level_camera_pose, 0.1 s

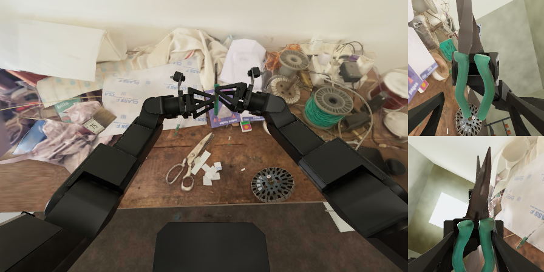R 41 415 388, -96 -11 26, 2 90 43, 47. L 17 427 361, 99 -6 10, -1 -90 -43, 80. Base. Camera 600, -1 87 50, 100 1 0
R510604347404489526502590543047 L504607340599494510499410457080 B500500500

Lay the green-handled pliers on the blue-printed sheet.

R510604347404489526502590543041 L506606341599494510499410457080
